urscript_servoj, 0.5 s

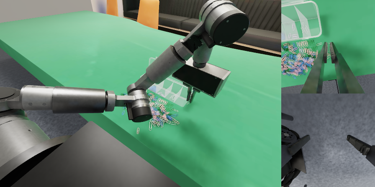R joints 68 -80 -88 -82 8 55 -5, 180 -378 -498, 10 -5 -99, 5 -100 6, 92. L joints -156 -124 123 -76 -17 134 -45, 532 70 99, 19 -4 -98, -22 -98 0, 7. Torso joints 344. Base. Head 35 42. Camera 130 32 447, 61 43 -67, 57 -82 0
servoj([1.1865, -1.4005, -1.5391, -1.4281, 0.1383, 0.9533, -0.0830]) # right
rq_move(0) # right
servoj([-2.7198, -2.1638, 2.1518, -1.3249, -0.2940, 2.3353, -0.7828]) # left
rq_move(235) # left
set_torso([0.344])
set_base([0.000, 0.000, 0.0000])
set_head([0.6119, 0.7318])

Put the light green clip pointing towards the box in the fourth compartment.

servoj([-2.7955, -1.8561, 2.1859, -1.2922, -0.5290, 2.2020, -0.6749]) # left
rq_move(246) # left
set_base([0.000, 0.000, -0.0010])
set_head([0.6095, 0.7312])
